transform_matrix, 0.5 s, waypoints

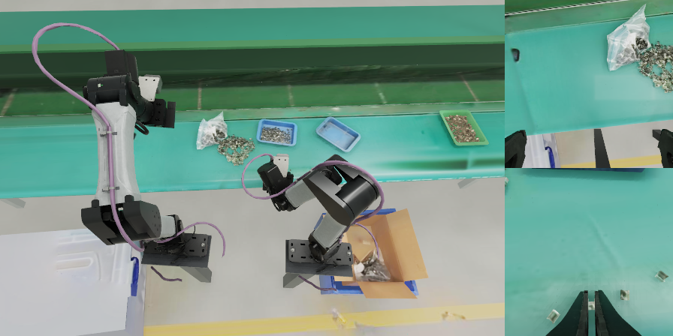R 281 -89 15, 75 0 -66, -1 -100 0, 4. L 279 275 307, 48 1 -88, 0 -100 -2, 90. Camera -188 -9 894, 48 1 -87, 5 -100 2
right matrix: 0.656 -0.006 0.755 0.281 -0.007 -1.000 -0.002 -0.089 0.755 -0.004 -0.656 0.015; gripper: 0.004
left matrix: 0.877 0.000 0.481 0.279 -0.008 -1.000 0.014 0.275 0.481 -0.016 -0.877 0.307; gripper: 0.090

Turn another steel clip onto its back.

right matrix: 0.639 -0.021 0.769 0.282 -0.023 -1.000 -0.007 -0.090 0.769 -0.013 -0.639 0.018; gripper: 0.001
left matrix: 0.876 0.000 0.482 0.279 -0.008 -1.000 0.014 0.275 0.482 -0.016 -0.876 0.307
